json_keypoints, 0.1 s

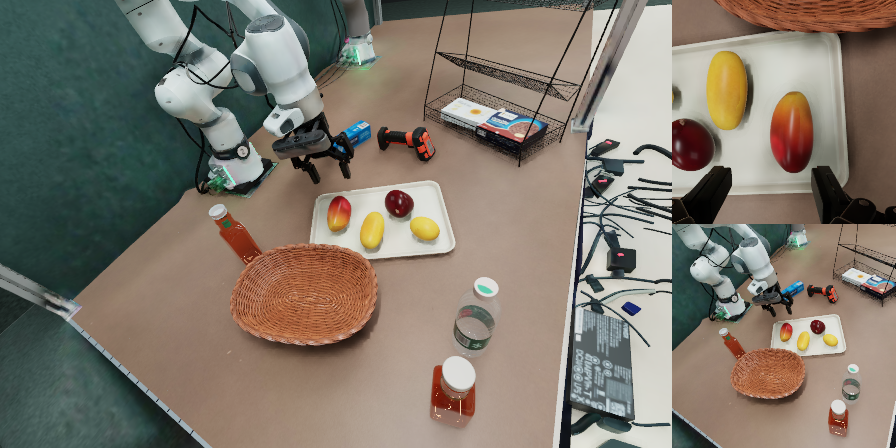R 443 -73 161, 11 4 -99, -93 -35 -11, 68. Camera 824 -542 635, -46 51 -73, 86 46 -21
{"arm": {"points": [430.6, -77.7, 280.2, 484.2, -57.5, 166.0, 402.3, -88.1, 156.0]}}

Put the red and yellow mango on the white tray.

{"arm": {"points": [429.0, -76.3, 283.2, 483.1, -55.8, 169.2, 401.3, -86.5, 158.9]}}
